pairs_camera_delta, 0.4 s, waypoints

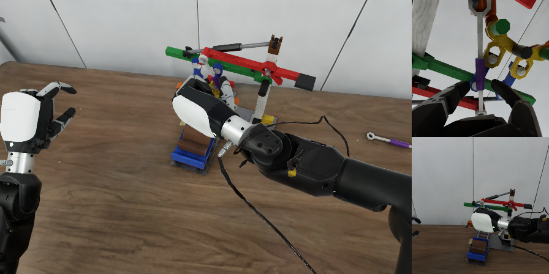R 18 -118 682, 27 -84 48, -87 0 49, 28, tips -9 131 178, -6 180 173, -12 129 110, -34 125 105, -51 127 109. L -295 -79 707, 54 -28 80, 16 -89 -42, 31, tips 53 130 170, 49 182 163, 41 132 105, 62 128 97, 78 128 96. Camera 759, -1 -47 -88

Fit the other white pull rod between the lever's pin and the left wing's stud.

R: position x=-8 y=+27 z=-14 rotation rx=-0.5 ry=+0.0 rz=+0.1 grip=+5 thumb thumb_x=+0 thumb_y=+1 thumb_z=+0 index index_x=+0 index_y=-1 index_z=+0 | L: position x=+0 y=+0 z=+0 grip=+5 thumb thumb_x=+0 thumb_y=+1 thumb_z=+0 index index_x=+0 index_y=-1 index_z=+0
